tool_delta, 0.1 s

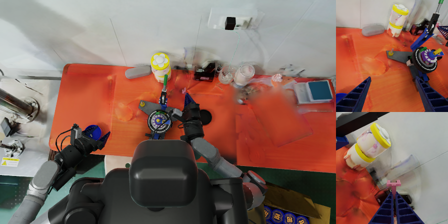R 94 1051 431, -20 15 97, 51 -83 23, 6. L -306 1032 248, 53 39 75, 84 -32 -43, 79. Camera 1244, 0 95 31, 100 0 0

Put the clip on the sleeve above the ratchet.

R516504483496509459494 L500500500500500500501
